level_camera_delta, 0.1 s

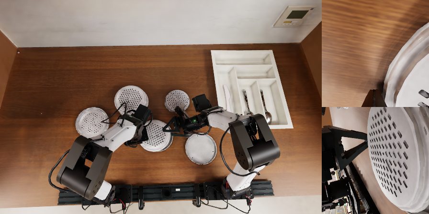R 54 862 214, -87 44 -22, 45 89 3, 92. L -92 914 189, -1 100 -1, 97 1 23, 0. Camera 931, 2 93 36, 100 -2 0

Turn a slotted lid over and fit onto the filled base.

R521501507511495496460 L505499502500500500500
